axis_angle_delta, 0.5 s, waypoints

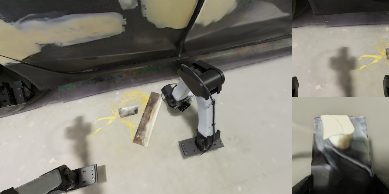R 286 -352 14, 26 -61 -75, -92 -39 0, 71. L 280 351 425, 48 -1 -88, 0 -100 1, 98. Camera -24 -20 822, 44 -11 -89, -25 -97 0

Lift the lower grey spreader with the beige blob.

right position: -0.1 0.2 0.8; rotation: 0.93 0.36 -0.03 1.0; gripper: 6.5
left position: 0.1 -1.8 -1.6; rotation: -0.22 0.56 0.80 3.4
